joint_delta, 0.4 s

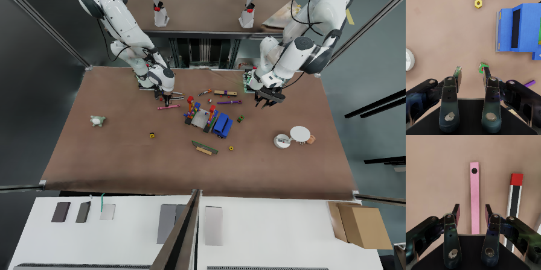R joints -1 -1 45 -156 -26 144 149, 270 -304 70, 5 -28 -96, -99 -17 0, 44. L joints -64 -32 39 -134 22 119 -12, 452 368 365, 19 -8 -98, -42 -91 0, 32. Camera 877 25 1053, -31 0 -95, -2 100 0

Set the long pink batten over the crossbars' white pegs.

R499552482500422535550501
